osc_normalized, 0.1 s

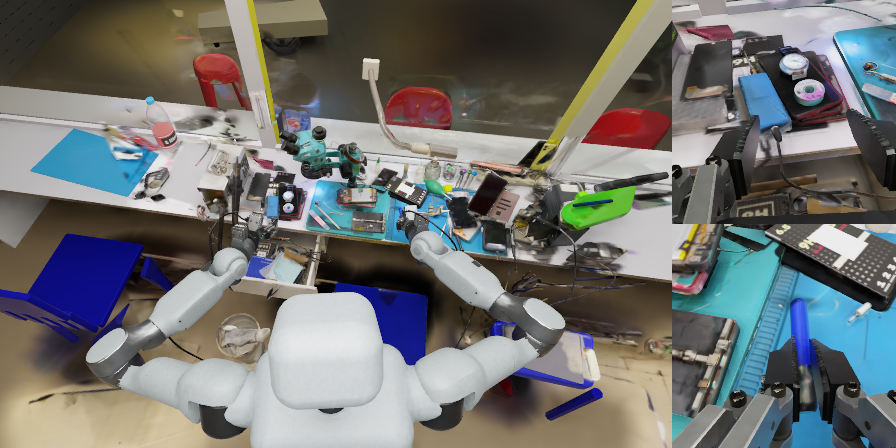R 658 -274 56, 77 4 -64, 6 -100 0, 12. L 630 219 111, 83 -24 -50, -27 -96 1, 56. Camera -107 -18 1215, 54 0 -84, -3 -100 -2

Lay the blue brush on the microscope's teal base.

[0.007, 0.092, -0.002, 0.003, 0.002, 0.095, 1.00, 0.000, 0.000, 0.000, 0.000, 0.000, 0.000, -0.14]
